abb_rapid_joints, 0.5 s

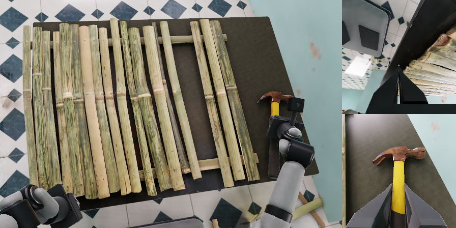R joints 8 5 33 -106 -13 55 -26, 482 -439 20, 65 -18 -74, -27 -96 0, 26. L joints -78 46 -125 -91 -123 -4 10, 286 217 40, 11 -31 -94, 91 41 -2, 0. Camera 229 98 870, 33 -20 -92, -13 -98 16
T_ROB_R: MoveAbsJ [7.7,4.8,33.1,-106.1,-12.8,55.0,-26.5], vmax, fine, tool0;
T_ROB_R: g_MoveTo 25.5;
T_ROB_L: MoveAbsJ [-78.0,46.4,-124.7,-91.3,-122.9,-4.0,10.3], vmax, fine, tool0;
T_ROB_L: g_MoveTo 0.1;

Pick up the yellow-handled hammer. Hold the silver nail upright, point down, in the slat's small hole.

T_ROB_R: MoveAbsJ [6.3,6.8,33.8,-110.7,-12.8,60.0,-28.4], vmax, fine, tool0;
T_ROB_R: g_MoveTo 0.0;
T_ROB_L: MoveAbsJ [-81.9,48.1,-125.4,-94.1,-122.1,-5.6,11.9], vmax, fine, tool0;
T_ROB_L: g_MoveTo 0.0;
